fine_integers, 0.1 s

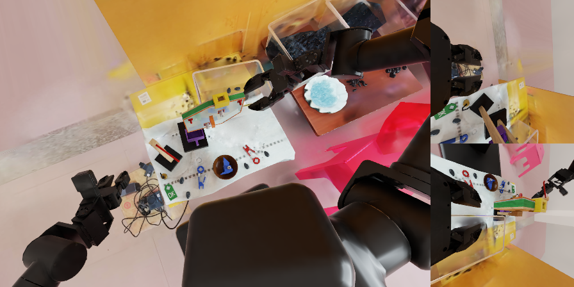R 428 -251 203, 19 71 -68, 98 -19 7, 48. L 398 308 131, 63 -13 -77, -21 -98 0, 27. Camera 158 26 900, 24 -13 -96, -45 -89 1
42759,-25100,20287,-19188,-16407,-9059,4842,39813,30791,13057,28724,-2976,10394,2734

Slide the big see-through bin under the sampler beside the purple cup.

42892,-25211,18448,-19383,-16460,-8977,4968,39815,30789,13060,28724,-2976,10395,2839
